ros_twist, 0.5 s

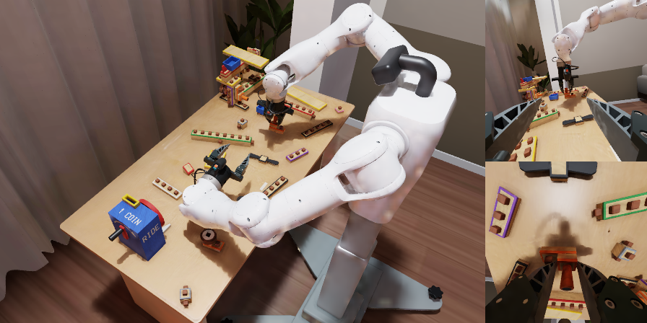R 468 -227 82, 8 -17 -98, 98 18 5, 30. L 454 62 153, 5 -100 8, -98 -6 -17, 76. Camera -79 816 1036, 39 -58 -71, -83 -56 0

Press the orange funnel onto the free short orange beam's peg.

right_twist: {linear: {x: -0.004, y: -0.117, z: -0.068}, angular: {x: -0.66, y: -0.02, z: -0.01}}
right_gripper: {position: 0.000}
left_twist: {linear: {x: 0.000, y: 0.000, z: 0.000}, angular: {x: 0.00, y: 0.00, z: 0.00}}
left_gripper: {position: 0.077}
